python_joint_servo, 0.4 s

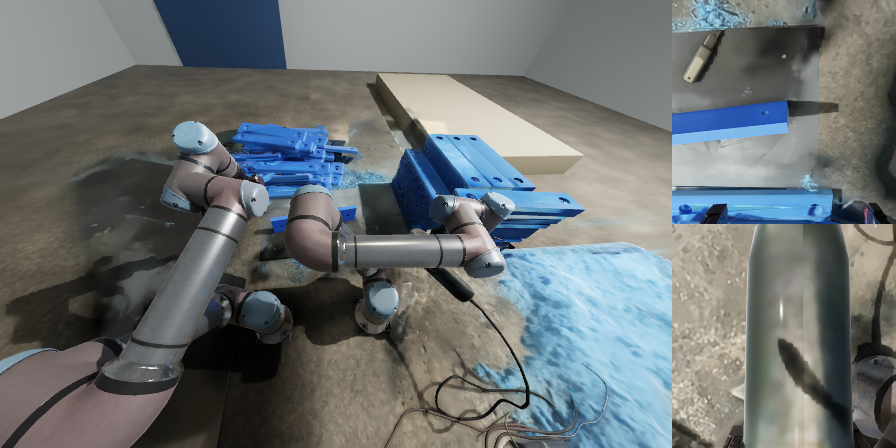R joints -6 -126 122 -78 -96 -127, 85 -421 261, -9 15 -98, -53 83 18, 66. L joints 72 -126 112 -103 -82 -16, 374 269 412, 47 -1 -88, -1 100 -1, 87. Camera -203 5 893, 63 -9 -77, -9 -99 4
right.servo_j([-0.098, -2.202, 2.128, -1.355, -1.684, -2.211])
right.gripper.move(0.066)
left.servo_j([1.253, -2.202, 1.958, -1.789, -1.428, -0.285])
left.gripper.move(0.087)

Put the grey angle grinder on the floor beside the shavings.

right.servo_j([-0.123, -2.128, 2.189, -1.516, -1.670, -2.244])
right.gripper.move(0.025)
